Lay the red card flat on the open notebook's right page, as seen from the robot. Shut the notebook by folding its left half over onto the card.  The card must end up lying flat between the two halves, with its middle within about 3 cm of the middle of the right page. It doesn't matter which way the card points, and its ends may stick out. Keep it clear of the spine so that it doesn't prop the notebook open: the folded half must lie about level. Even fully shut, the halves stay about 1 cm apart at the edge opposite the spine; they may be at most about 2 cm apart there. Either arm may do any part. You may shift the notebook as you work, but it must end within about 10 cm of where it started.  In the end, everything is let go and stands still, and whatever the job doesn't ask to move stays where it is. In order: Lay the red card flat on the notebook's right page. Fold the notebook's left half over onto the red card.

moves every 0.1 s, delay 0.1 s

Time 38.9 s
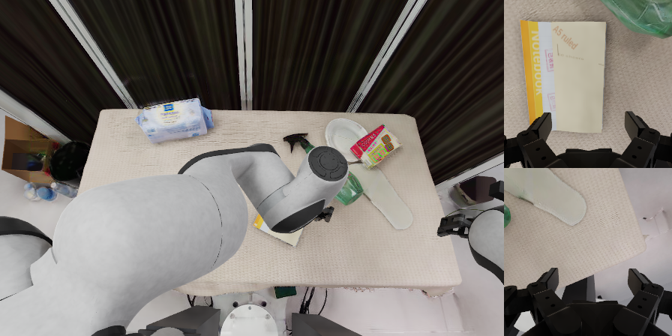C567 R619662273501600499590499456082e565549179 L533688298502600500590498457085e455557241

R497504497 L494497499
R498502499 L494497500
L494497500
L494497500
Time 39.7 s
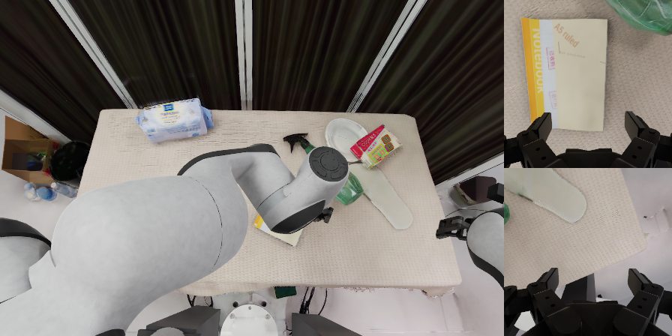C567 R619663272500600499590499456082e565550179 L533688297501600500590499457085e455557240

L498498501
hold
hold
hold
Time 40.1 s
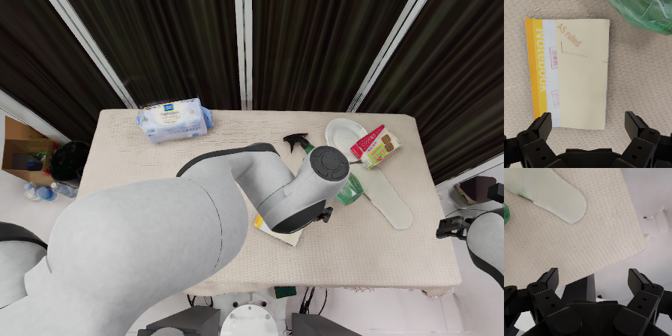C567 R619663273501600499590499456082e564550179 L532687297500600500590500457085e455556239

hold
hold
hold
hold
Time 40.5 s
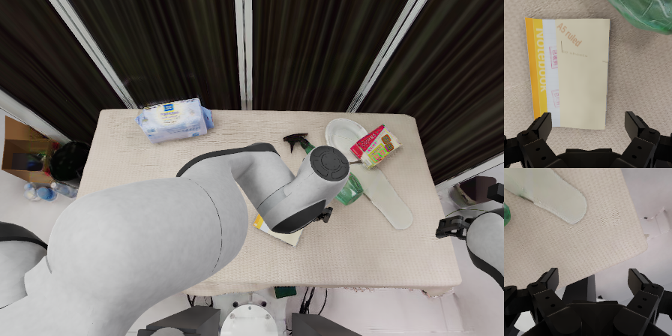C567 R619663273500600500590499456082e564550179 L532687297500600500590500457085e455556239

hold
hold
hold
hold
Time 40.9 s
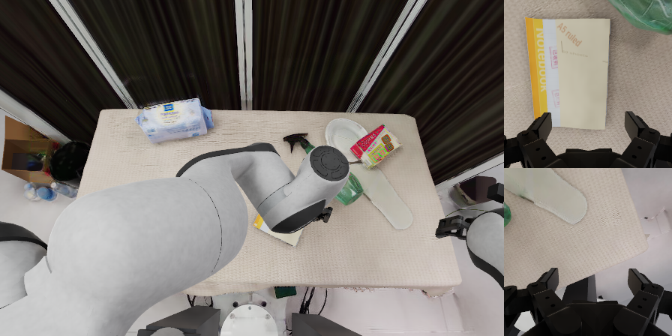C567 R619663273500600500590500456082e564550179 L532687297500600500590500457085e455556239

hold
hold
hold
hold
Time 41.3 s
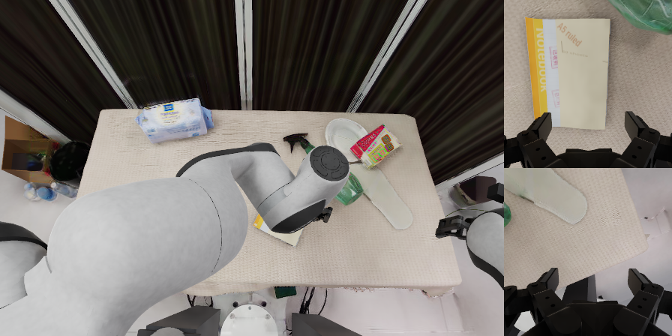C567 R619663273500600500590500456082e564550179 L532687297500600500590500457085e455556239

done
